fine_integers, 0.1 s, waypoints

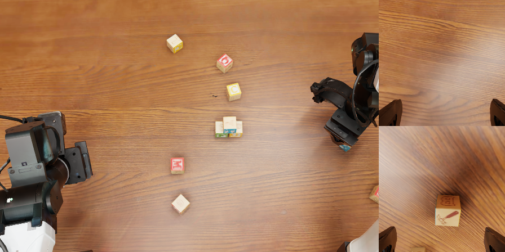R 308 -295 78, -10 -6 -99, 73 -68 -4, 71. L 236 292 153, 55 9 -83, 17 -99 0, 72. Camera 12 33 907, 35 2 -94, -1 -100 -2
30783,-29504,7795,28667,12453,-1862,7146,23594,29155,15264,-29466,-2490,-9016,7162

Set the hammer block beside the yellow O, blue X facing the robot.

31340,-30285,7772,28269,11771,-2521,7169,23612,29069,15234,-29464,-2476,-9020,7240
